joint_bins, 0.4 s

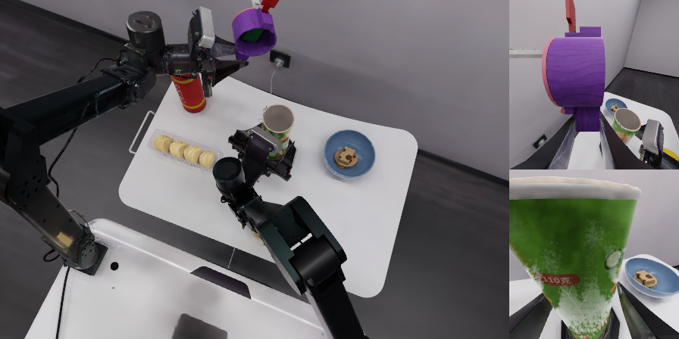R joints 56 135 67 52 69 16, 408 -4 121, 96 -25 -14, -26 -97 -2, 85. L joints -7 101 68 23 52 9, 468 104 306, 48 -87 -13, -87 -49 4, 31. Camera 75 -68 912, 28 10 -95, 34 -94 0

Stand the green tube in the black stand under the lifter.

128 128 128 128 128 128 255 118 120 120 121 105 185 0
